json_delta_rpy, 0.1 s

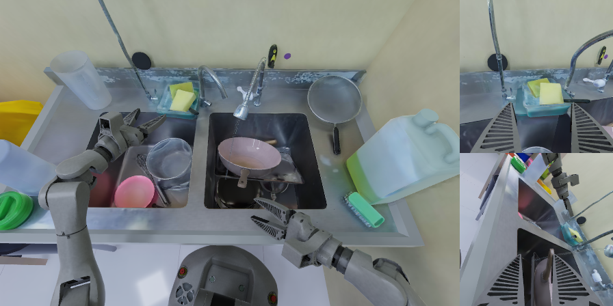R 396 -39 108, 38 80 -46, 72 5 69, 55. L 645 424 140, 94 -8 -32, -6 -100 7, 105. Base. Camera 216 8 754, 48 12 -87, 25 -97 1

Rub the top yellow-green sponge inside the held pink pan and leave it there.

{"left": {"grip": 0.88}, "base": {"forward": 4.7, "left": -0.6, "turn_left": -0.2}}
